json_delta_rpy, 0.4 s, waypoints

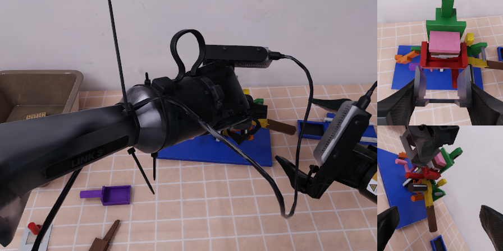R 352 -155 161, 84 47 -27, 49 -46 75, 100. L 401 -24 162, 66 -9 -75, -11 -99 2, 56. Camera 14 18 543, 68 2 -73, -1 -100 -3

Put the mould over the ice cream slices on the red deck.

{"right": {"position": {"x": 0.1, "y": 0.0, "z": -0.1}, "rotation": {"roll": -0.1, "pitch": 0.0, "yaw": 0.0}, "grip": 1.00}, "left": {"position": {"x": 7.1, "y": -4.8, "z": -11.4}, "rotation": {"roll": 1.8, "pitch": 0.4, "yaw": 0.5}, "grip": 0.45}}
